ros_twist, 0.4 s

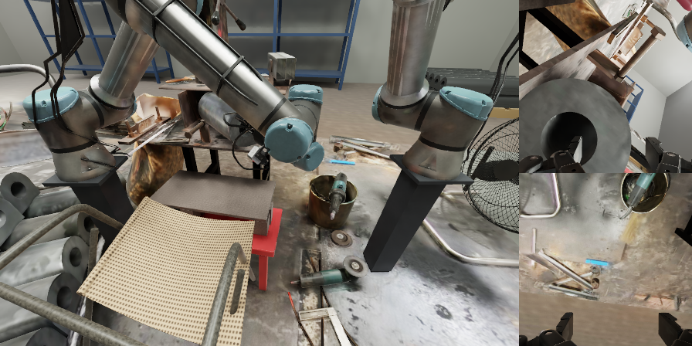R 372 -603 435, 50 -1 -87, 2 100 0, 88. L 127 57 116, 81 59 0, -37 52 77, 69. Camera -557 5 368, 83 -1 -56, -1 -100 0

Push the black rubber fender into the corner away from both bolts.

right_twist: {linear: {x: 0.000, y: 0.000, z: 0.000}, angular: {x: 0.00, y: 0.00, z: 0.00}}
right_gripper: {position: 0.088}
left_twist: {linear: {x: 0.042, y: 0.026, z: 0.009}, angular: {x: 0.00, y: 0.00, z: 0.00}}
left_gripper: {position: 0.070}
